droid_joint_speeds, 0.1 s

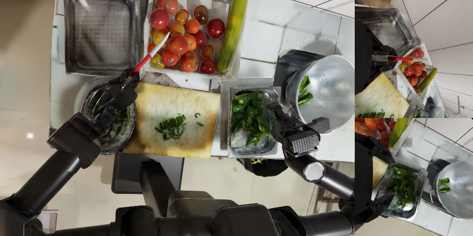R joints 69 -102 -66 -148 -164 -45 -84, 360 -290 336, 21 -13 -97, -89 -44 -14, 103. L joints 66 80 58 -134 73 31 5, 452 283 320, 70 -36 -61, -54 -83 -13, 16. Camera 385 339 1195, -8 -26 -96, 14 -96 25

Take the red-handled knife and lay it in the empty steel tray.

[0.00, 0.00, 0.00, 0.00, 0.00, 0.00, 0.00, 0.00, 0.95, 0.26, 0.72, 0.27, 0.50, -0.53, 0.72, 1.00]
